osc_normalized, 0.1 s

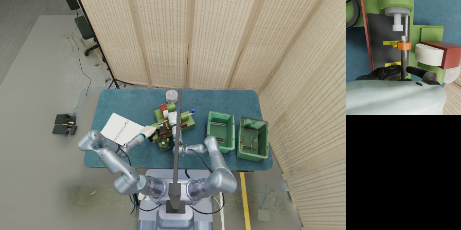R 497 47 154, 31 15 -94, 85 40 34, 9, tips 1 107 99, -20 120 129, -26 79 87, -42 75 79, -59 69 78. L 338 144 175, -18 -46 -87, 88 -46 6, 44, tips 4 87 123, 21 126 146, 30 69 105, 44 68 91, 58 62 77. Camera -152 -7 1407, 48 3 -88, 3 -100 -2

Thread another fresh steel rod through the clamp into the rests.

[-0.006, 0.000, -0.009, 0.000, 0.000, 0.000, 1.00, 0.000, 0.000, 0.000, 0.000, 0.000, 0.000, 0.000, 0.000, 0.000, 0.000, 0.000, 0.000, 0.000, 0.000, 0.000, -0.003, 0.006, -0.001, 0.007, 0.003, -0.005, 0.00, 0.000, 0.000, 0.000, 0.000, 0.000, 0.000, 0.000, 0.000, 0.000, 0.000, 0.000, 0.000, 0.000, 0.000, 0.000]
